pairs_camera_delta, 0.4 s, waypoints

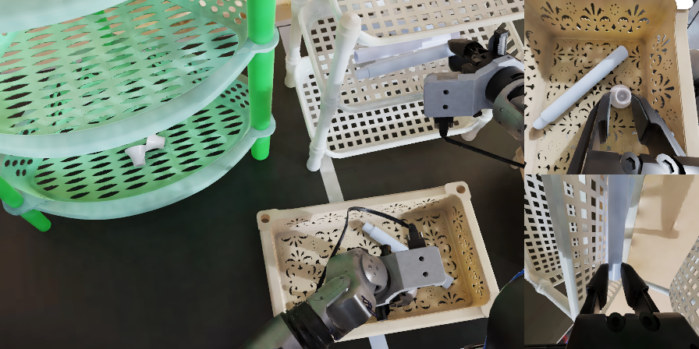R 251 -161 751, -30 -56 77, -18 -77 -62, 16. L 207 164 834, 59 25 77, 14 91 -40, 25. Camera 848, 1 -39 -92

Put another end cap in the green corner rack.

R: position x=+0 y=-8 z=+4 rotation rx=+1.9 ry=+0.6 rz=+0.3 grip=+15 | L: position x=-12 y=-12 z=-20 rotation rx=+1.6 ry=-0.8 rz=+1.2 grip=-25
